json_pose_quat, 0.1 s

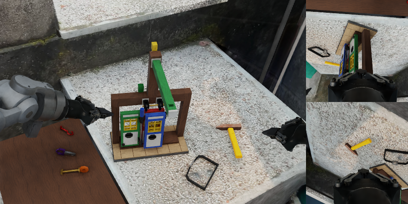R 581 -404 185, 64 31 -70, -69 64 -34, 0. L 666 35 174, 41 -70 -59, 86 50 1, 0. Camera 2 3 869, 71 -10 -69, -7 -100 7
{"right": {"position": [0.581, -0.404, 0.185], "rotation": [0.384, -0.426, 0.819, -0.008], "gripper": 0.000}, "left": {"position": [0.666, 0.035, 0.174], "rotation": [0.397, 0.445, 0.771, -0.223], "gripper": 0.000}}

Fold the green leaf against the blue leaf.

{"right": {"position": [0.579, -0.410, 0.186], "rotation": [0.383, -0.427, 0.819, -0.014]}, "left": {"position": [0.670, 0.029, 0.173], "rotation": [0.399, 0.444, 0.768, -0.231]}}
